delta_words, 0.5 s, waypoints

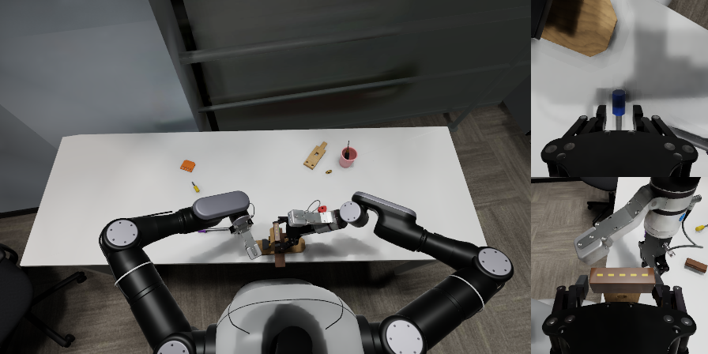R 20 942 245, -84 53 -7, -8 1 100, 65. L -113 1109 306, -1 100 2, -90 0 -44, 27. Camera 1159, -2 90 43, 100 2 0

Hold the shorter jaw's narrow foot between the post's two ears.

R right 60 up 50 away 20 tipaway 5 ccw 4 tipright 7 open 1 L right 1 up 1 near 1 open 1
